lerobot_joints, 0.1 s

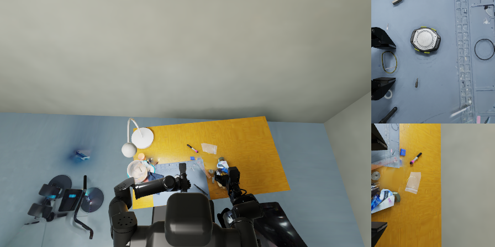R joints 28 -12 -11 -160 -28 79 -7, 353 -233 237, 78 11 -62, 14 -99 -1, 107. L joints -33 27 -81 -99 126 12 80, 276 13 14, 0 0 -100, 8 -100 0, 49. Camera 75 17 1391, 45 -1 -89, 2 -100 2
{"right_j1.pos": 27.9, "right_j2.pos": -12.1, "right_j3.pos": -11.4, "right_j4.pos": -159.6, "right_j5.pos": -28.1, "right_j6.pos": 79.2, "right_j7.pos": -7.1, "right_grip.pos": 100, "left_j1.pos": -33.5, "left_j2.pos": 27.3, "left_j3.pos": -81.5, "left_j4.pos": -98.7, "left_j5.pos": 125.9, "left_j6.pos": 11.9, "left_j7.pos": 80.0, "left_grip.pos": 45}

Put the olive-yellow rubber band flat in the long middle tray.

{"right_j1.pos": 27.9, "right_j2.pos": -12.1, "right_j3.pos": -11.4, "right_j4.pos": -159.6, "right_j5.pos": -28.1, "right_j6.pos": 79.2, "right_j7.pos": -7.1, "right_grip.pos": 100, "left_j1.pos": -33.8, "left_j2.pos": 27.4, "left_j3.pos": -81.9, "left_j4.pos": -98.7, "left_j5.pos": 126.2, "left_j6.pos": 11.6, "left_j7.pos": 79.9, "left_grip.pos": 30}
